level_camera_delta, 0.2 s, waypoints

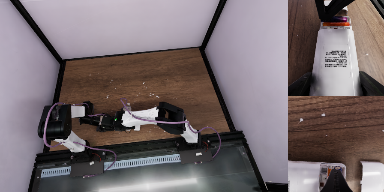R -119 885 294, 4 92 38, 100 -5 2, 0. L -216 907 286, 83 56 -5, -7 0 -100, 53. Camera 921, -2 88 48, 100 2 0

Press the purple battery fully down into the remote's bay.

R504509492497499497500 L498504500500500503459
